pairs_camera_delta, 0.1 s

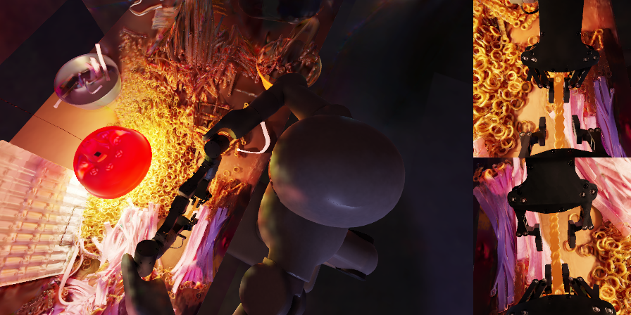R -154 174 884, -35 83 44, -87 -46 16, 13. L -178 211 861, 27 -25 93, 90 41 -15, 35. Camera 1014, 0 -34 -94

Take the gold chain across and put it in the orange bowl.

R: position x=+5 y=-12 z=+2 rotation rx=+0.4 ry=+0.3 rz=+0.0 grip=-13 | L: position x=-8 y=+12 z=-15 rotation rx=-0.1 ry=+0.1 rz=+0.1 grip=+1
